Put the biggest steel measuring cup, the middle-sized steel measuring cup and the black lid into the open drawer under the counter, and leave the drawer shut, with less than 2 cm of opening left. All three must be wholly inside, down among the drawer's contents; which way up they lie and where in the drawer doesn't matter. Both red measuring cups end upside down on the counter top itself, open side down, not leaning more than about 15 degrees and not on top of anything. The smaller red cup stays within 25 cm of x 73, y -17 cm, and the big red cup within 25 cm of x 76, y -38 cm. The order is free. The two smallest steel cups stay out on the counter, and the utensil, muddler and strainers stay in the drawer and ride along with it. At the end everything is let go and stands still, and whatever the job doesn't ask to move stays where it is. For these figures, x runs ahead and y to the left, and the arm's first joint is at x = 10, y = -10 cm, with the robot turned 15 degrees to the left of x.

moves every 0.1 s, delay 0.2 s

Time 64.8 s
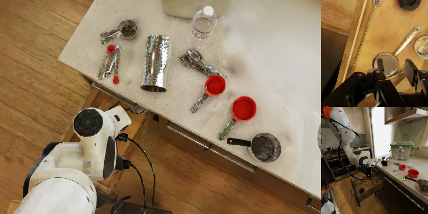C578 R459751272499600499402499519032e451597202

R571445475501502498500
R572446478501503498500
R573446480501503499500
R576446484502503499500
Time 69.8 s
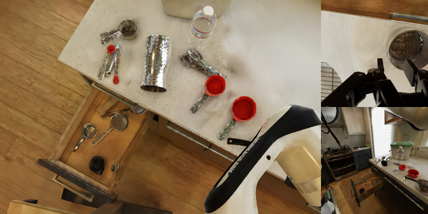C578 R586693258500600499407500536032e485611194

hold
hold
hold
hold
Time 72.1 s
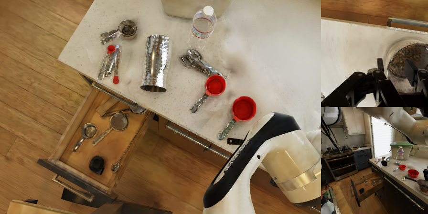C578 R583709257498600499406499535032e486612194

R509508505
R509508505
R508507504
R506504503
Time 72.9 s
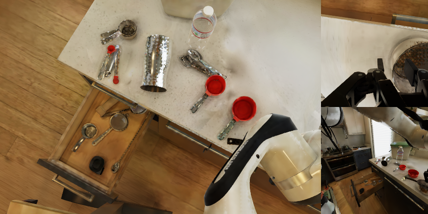C578 R585712258500600499407500536032e487614195

hold
hold
hold
hold
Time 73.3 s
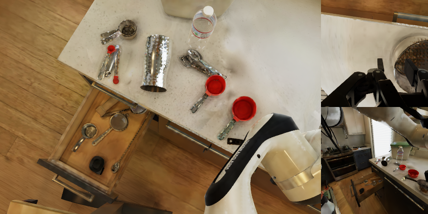C578 R586712258501600500407501536032e488614195

hold
R498499499
R498499499
R498499498
R498499498
R498499498
R499499498
R499499499
hold
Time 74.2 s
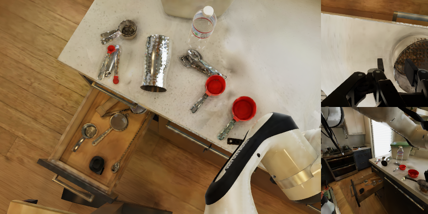C578 R586712259500600500407500536032e488614195

hold
hold
R499499500500500500468
R499499500500500500468
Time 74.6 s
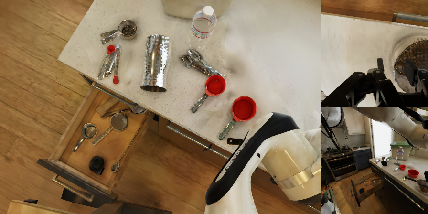C578 R585712258500600499407500536032e488614195

R500499500500500500471
R500499499500500500480
R500499499500500500489
R499500499500500500494
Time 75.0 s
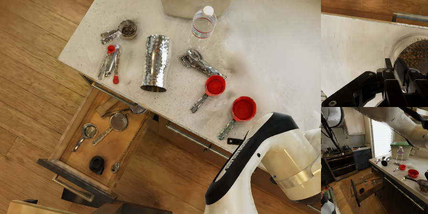C578 R585712259500600499407500536009e488614195

R499501499500500500494
R499502499500500500494
R499502499
R499502499
R499502499
R499502499
R499499499
R499496499
R497486499
R495477499
R493467500
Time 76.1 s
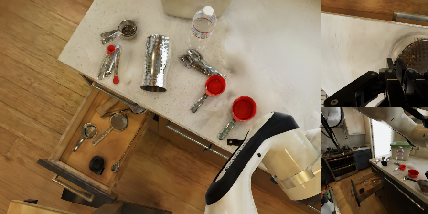C578 R586711259500600499407500536006e487614195

R491460501
R491462502
R492466503
R494476504
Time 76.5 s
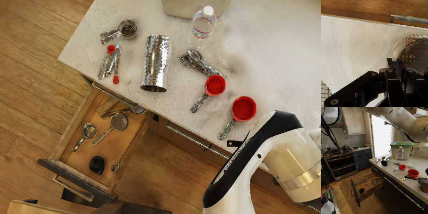C578 R584704258500600499407501536005e486612194

R495484504
R497490505
R497493505
R498493505
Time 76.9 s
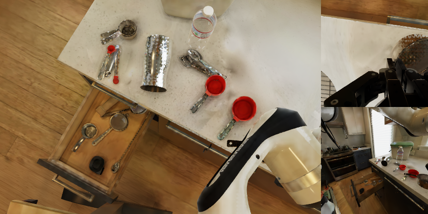C578 R583698258501600498407501536005e483609193

R498493505
R498493505
R498493505
R498494505
R498495504
R499496504
R500498502
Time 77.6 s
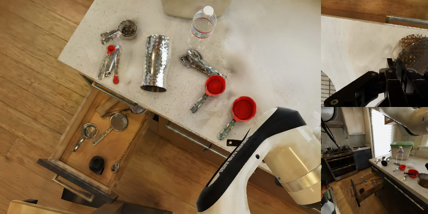C578 R582697258501600499407501536005e483609193

hold
hold
R501502500
R501502500
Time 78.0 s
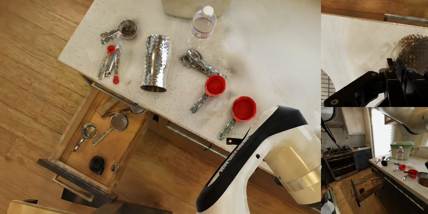C578 R582696259500600499407500536005e483609193

R501502500
R501502500
R501502500
hold
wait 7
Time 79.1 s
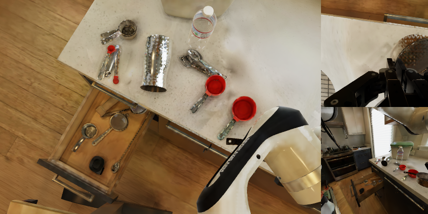C578 R582697259500600499407500536005e483609193

R494499498500502500495
R487499495500504500495
R467500487500510500495
R448501479500516500495
R428506471500522499495
R415510464500526498495
R407521460500528497495
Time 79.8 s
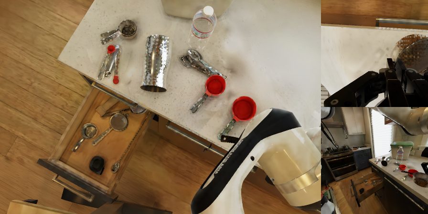C578 R576698257498600500411498545005e479605192

R405531457500530497495
R405538456500531497495
R407542456500532497495
R409542463500530496495
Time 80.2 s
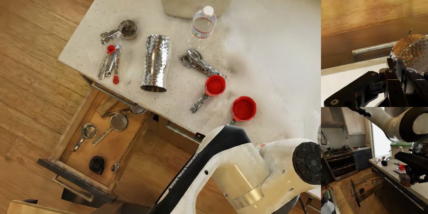C578 R554705250497600500427498568005e464595186

R410541470500527496495
R410540483500522496495
R410539493501518496495
R412538502501515496495
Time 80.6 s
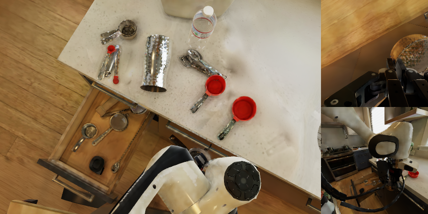C578 R529719242496600499449499586005e452590182

R413538507501513496495
R415538509501512497495
R417538509501512497495
R419539510501511497495
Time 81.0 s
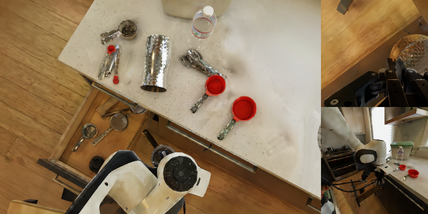C578 R504732245497600498462500592005e445589182

R420541511501511497495
R421543512501510498495
R421545513501510499495
R427550512502510499495
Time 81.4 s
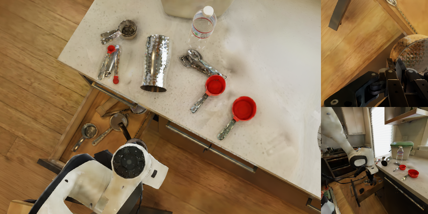C578 R479743251499600498472501596005e444589187

R432555511502509500495
R449563506501507501495
R463569504500505502495
R481567503500503501495
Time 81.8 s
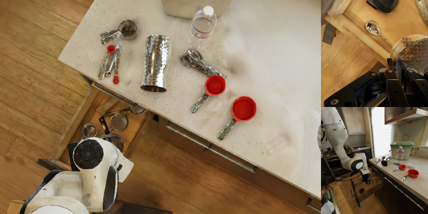C578 R458755255501600500481501598005e448595198

R493564502
R499553500
R500542500
R500530500
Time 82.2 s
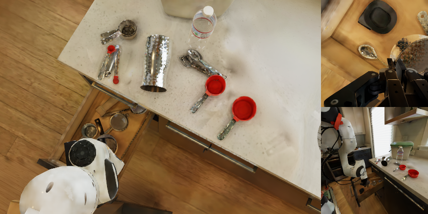C578 R451773256500600499485501599005e449606217

R500521500
R499513500
R499509499
R498506498
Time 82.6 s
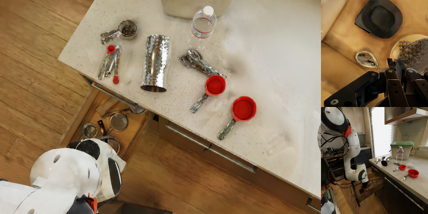C578 R451783256500600498485502599005e447615227

R498505498
R498503497
R498502497
R498500497
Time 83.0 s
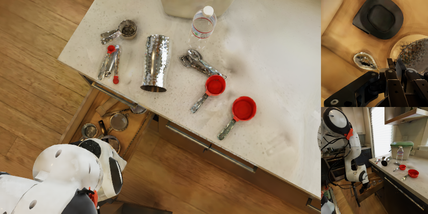C578 R451785257500600498484502599005e447618230

R498500496
R498500496
R498500496
R498500496
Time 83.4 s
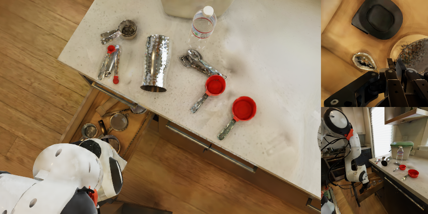C578 R451786257500600499484501599005e447618230

R498499495
R498499495
R498499495
R499499496
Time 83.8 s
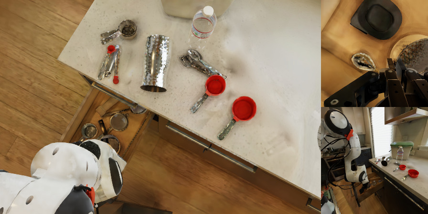C578 R451786257500600500484500599005e445618231

R500499497
hold
hold
hold
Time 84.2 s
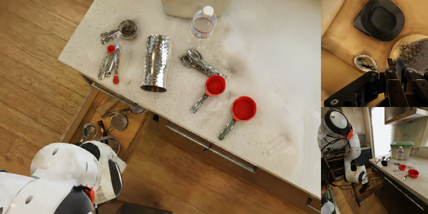C578 R451786256500600500484500599005e445618231

hold
R500499500500500500527
R500499500500501500527
R500499500500501500526
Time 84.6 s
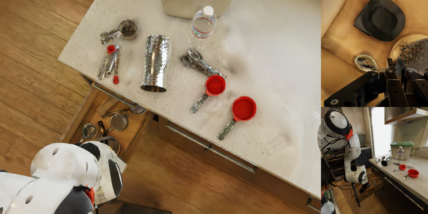C578 R451786256500600500484500599005e445618231

R501499501500500500517
R501499502500500500508
R501499502
R501499502
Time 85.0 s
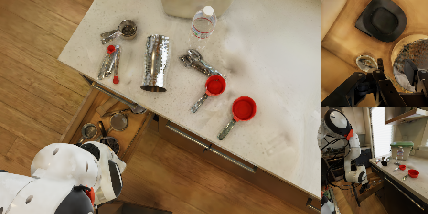C578 R450786255500600500485500599032e445618231

R501499502
R501499502
R501499502
R501499502
hold
R500492501
R499484500
R497464499499498500500
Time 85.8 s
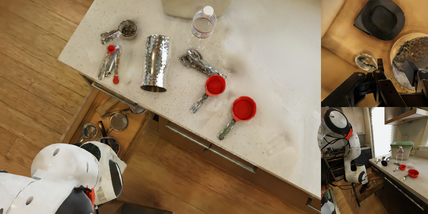C578 R451785256500600500485500599032e446618230

R494445497499496500500
R481430494500488500500
R469422491500481499500
R450430487500472499500
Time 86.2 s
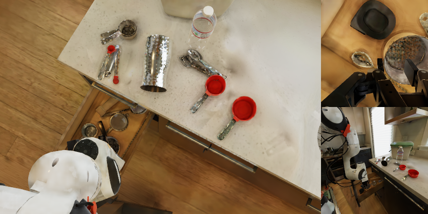C578 R449778258499600500484500599032e447611223

R435440484499466498500
R429457482499465498500
R429469483499467498500
R445480486499474499500
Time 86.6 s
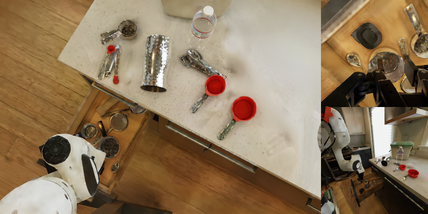C578 R434758259499600501459499591032e444597205

R459487489499480500500
R477493493499487500500
R487497495499492500500
R494500496499496500500
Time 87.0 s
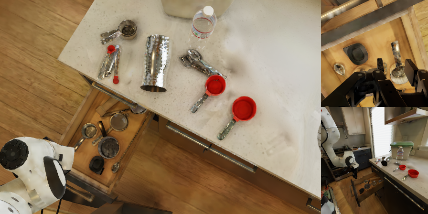C578 R416751256500600501437499578032e436592197

R496501496499497501500
R496501497
R496501497
R496501497
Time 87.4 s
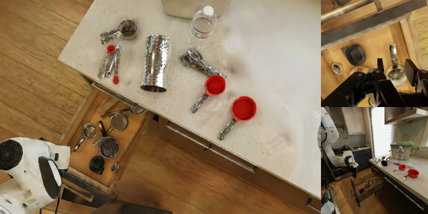C578 R415751256500600501434500575032e435592196

R496501497
R497501497
R497500498
R498500499
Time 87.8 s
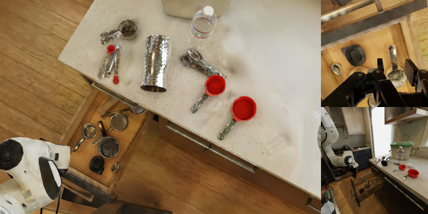C578 R414751256500600500433500575032e434592196

hold
hold
hold
hold
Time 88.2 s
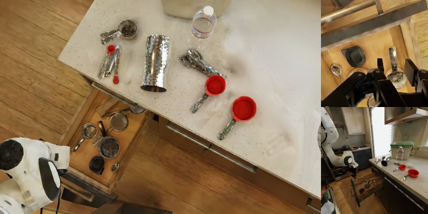C578 R414751255499600500433500574032e434592196

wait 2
R494501496500501500468
R488502491500501500468
R471505479500501500470
R457508468500502500480
R448515461501502500489
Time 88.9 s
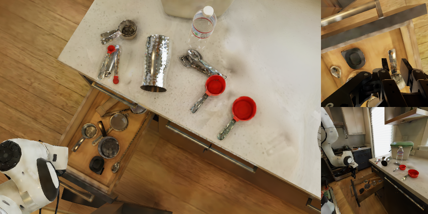C578 R412751254500600499432500573016e433592196

R446522459
R456535466502502501500
R466547472500503503500
R481553485499504503500
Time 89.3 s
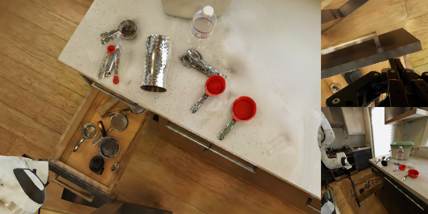C578 R398755243502600500431501572000e428593198

R491556496497504502500
R499549509497503502500
R504540517498502501500
R508529524
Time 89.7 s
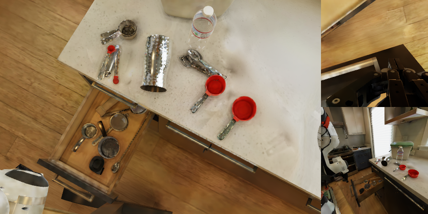C578 R393765237501600502432500573000e421599209

R511519527e510520528
R515513534502501501500
R521510540503501500500
R528509554507500497500
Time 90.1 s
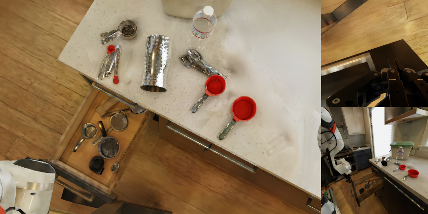C578 R395771243502600501433500574000e418605217

R534509565510500495500
R538510573512500494500
R539510575513501494500
R539511575514501494500
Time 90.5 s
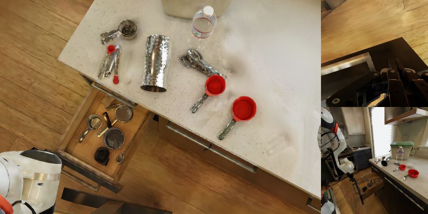C578 R401772254504600507432498574000e418607219

R538512573513501493500
R537513572513501493500
R537514571512501494500e520526529
R538514571512501493500e531524530
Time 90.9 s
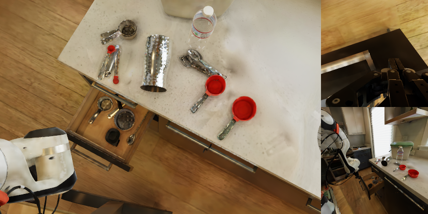C578 R411771273511597520432492573000e415611222

R540513572512502494500
R541512571512502494500
R541512571513501494500e536528527
R539513568512501494500e537528525
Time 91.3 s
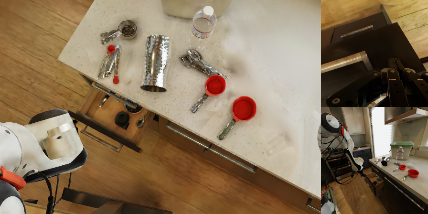C578 R419772291517593532431488571000e420615228

R537513564512501495500
R532513555510501497500
R528513548509501497500
R522514538507501498500e531524515
